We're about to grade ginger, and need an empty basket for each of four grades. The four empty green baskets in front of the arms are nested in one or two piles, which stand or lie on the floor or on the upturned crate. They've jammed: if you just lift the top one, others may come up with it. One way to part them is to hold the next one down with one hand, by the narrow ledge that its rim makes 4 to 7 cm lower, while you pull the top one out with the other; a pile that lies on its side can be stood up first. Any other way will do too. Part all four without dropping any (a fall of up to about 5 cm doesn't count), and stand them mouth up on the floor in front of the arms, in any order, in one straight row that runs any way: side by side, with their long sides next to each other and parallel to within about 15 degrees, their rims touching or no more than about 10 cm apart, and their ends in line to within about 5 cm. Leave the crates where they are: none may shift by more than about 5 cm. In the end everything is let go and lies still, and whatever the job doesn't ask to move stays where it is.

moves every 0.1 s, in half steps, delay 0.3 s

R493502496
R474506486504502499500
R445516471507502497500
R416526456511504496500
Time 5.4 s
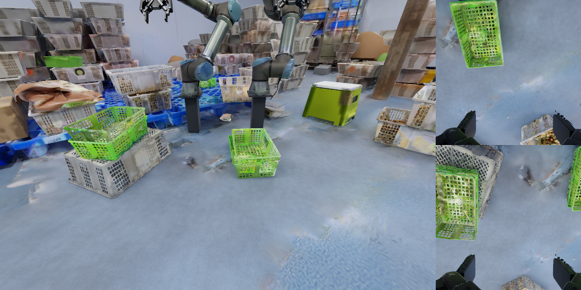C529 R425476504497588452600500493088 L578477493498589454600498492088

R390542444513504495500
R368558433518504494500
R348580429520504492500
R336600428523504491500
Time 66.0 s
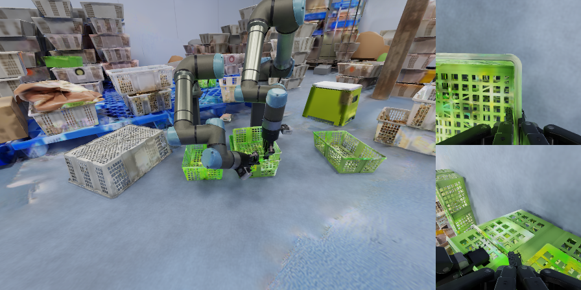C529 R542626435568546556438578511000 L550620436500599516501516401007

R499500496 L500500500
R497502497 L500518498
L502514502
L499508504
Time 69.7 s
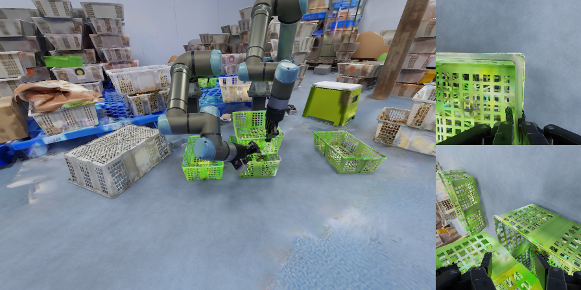C529 R537612429569546556438578511053 L550597436493598520502520402007

L500492500
L500494500
L500494500
L500492500
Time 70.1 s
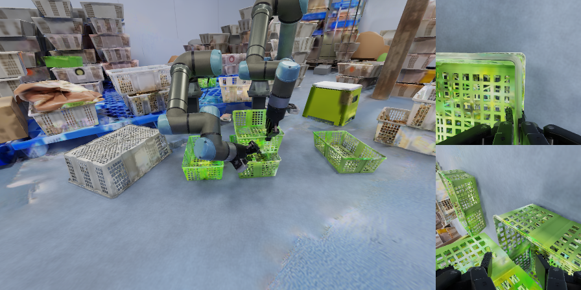C529 R537612429569546556438578511053 L550596436493598520502520402007

L498492500
L498492500
L500494500
L500492500500500502493
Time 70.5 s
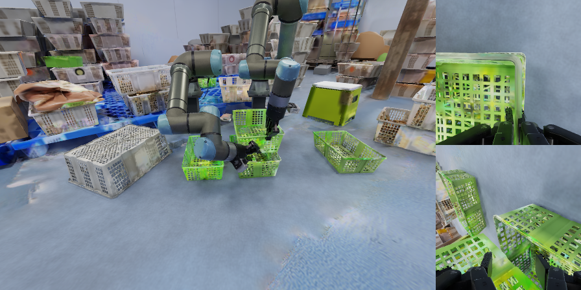C529 R537612429569546556438578511053 L550595436493598520502520402007

L500492500
L500492500
L500494500
hold
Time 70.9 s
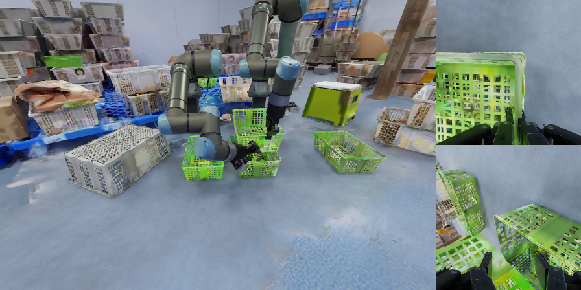C529 R537612429569546556438578511053 L550594436492598520502520402007

hold
hold
hold
L534498495
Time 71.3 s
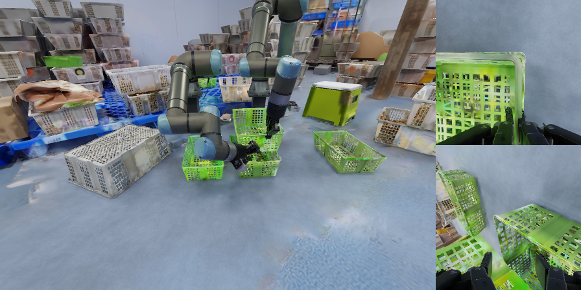C529 R537612429569546556438578511053 L550593436492598520502520402007

L617500490498498502493
L720500490496498501493
L780500506494498501493
L771500527494500501493
L692498531
L590500520
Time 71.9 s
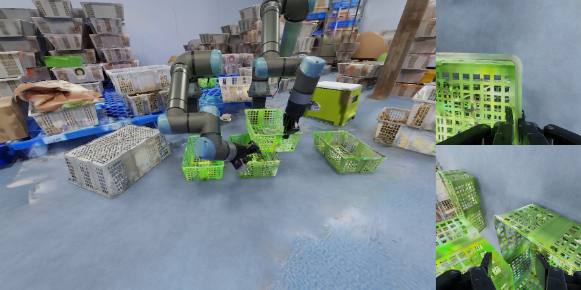C529 R537612429569546556438578511053 L583593435491598518502518402007

L521500507
hold
hold
hold
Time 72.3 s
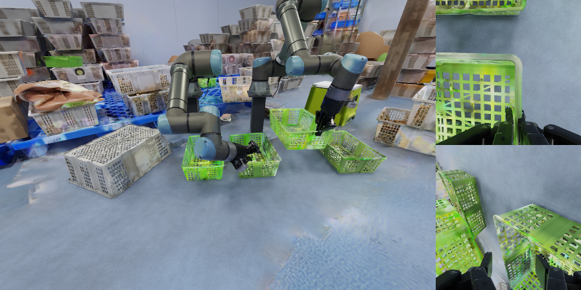C529 R537612429569546556438578511053 L607592439490598516502516401007

L511542496
L540632495498500500493
L566712500
L561698512
L532606511
L509530504
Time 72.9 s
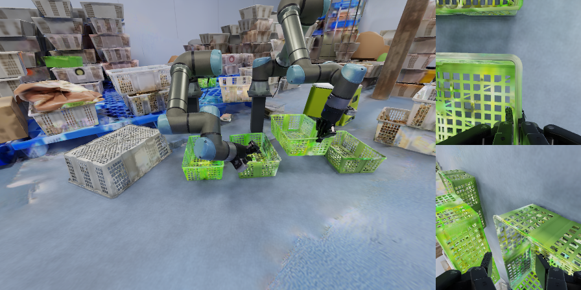C529 R537612429569546556438578511053 L613612438491598515502515401007

hold
hold
hold
hold
